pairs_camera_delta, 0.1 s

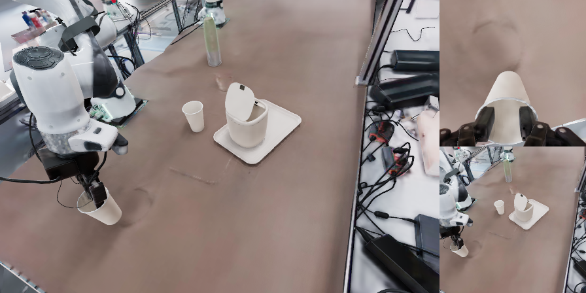R -319 138 593, -7 79 60, 72 46 -52, 32. Camera 651, -12 -66 -75

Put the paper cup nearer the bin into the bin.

position x=-1 y=-7 z=-5 rotation rx=+0.0 ry=-0.6 rz=-0.5 grip=+1
